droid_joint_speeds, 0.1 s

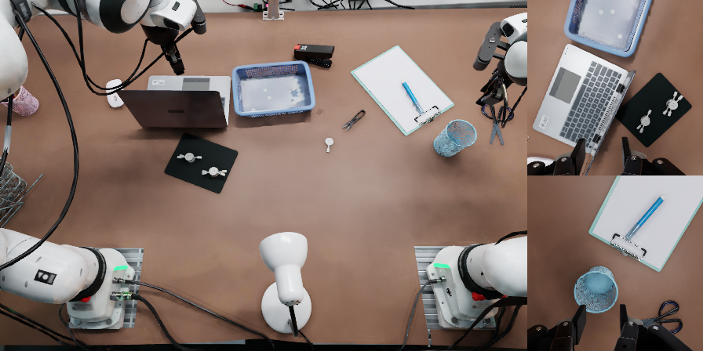R joints 10 -18 -12 -141 -7 124 -59, 440 -554 254, 1 -3 -100, 87 -49 3, 40. L joints -16 1 -11 -110 1 111 37, 501 266 325, 1 1 -100, -91 -41 -1, 42. Camera -46 29 1028, 32 2 -95, -1 -100 -2

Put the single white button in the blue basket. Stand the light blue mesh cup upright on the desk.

[0.03, -0.14, -0.12, -0.38, -0.09, 0.27, -0.51, 0.55, -0.10, 0.14, -0.11, 0.03, 0.05, 0.12, 0.30, 0.53]
